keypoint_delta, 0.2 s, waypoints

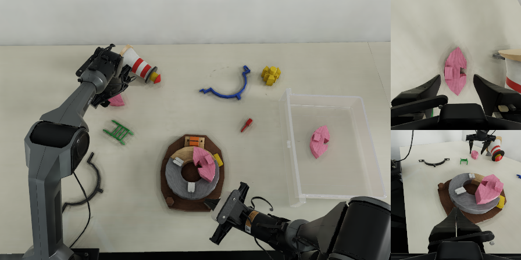R 38 783 147, -70 57 43, 52 -1 85, 0. L -262 796 491, -20 97 16, 58 -2 82, 71. Camera 834, 0 91 42, 100 0 0

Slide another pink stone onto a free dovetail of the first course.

R502503499504505499504505499 L498511499502501500495498495
